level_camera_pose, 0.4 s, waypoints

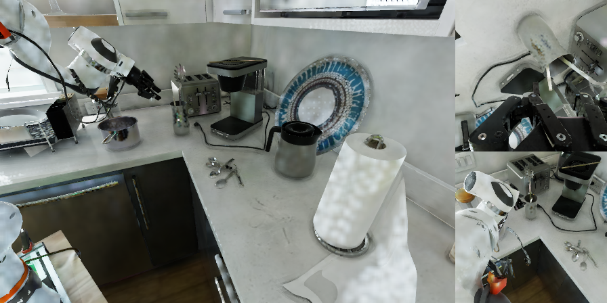R -309 294 959, 55 71 44, -16 -42 89, 42. Camera 527, -1 53 85, 100 1 0
R423573490555571544484458589042

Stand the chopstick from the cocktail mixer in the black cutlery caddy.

R426573491560569540485461591041
